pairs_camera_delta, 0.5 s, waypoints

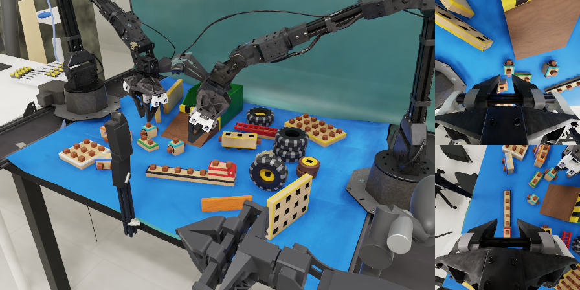R -53 -31 865, -49 70 52, 19 -50 84, 47. L -206 -86 1089, -3 85 53, 70 39 -60, 29. Camera 546, 0 -86 -51

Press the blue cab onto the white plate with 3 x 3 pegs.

R: position x=+0 y=+0 z=+0 rotation rx=+0.0 ry=-0.1 rz=-0.1 grip=+1 | L: position x=+5 y=-5 z=-7 rotation rx=-0.7 ry=+0.6 rz=-1.0 grip=+1
